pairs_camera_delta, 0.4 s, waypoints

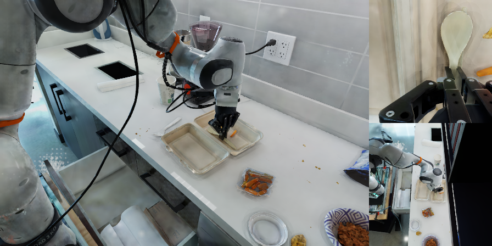R 141 47 875, 2 83 56, 81 -34 47, 10. Camera 576, 0 -81 -58

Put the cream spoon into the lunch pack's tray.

position x=+1 y=-3 z=+5 rotation rx=+1.4 ry=-0.3 rz=+1.1 grip=-10
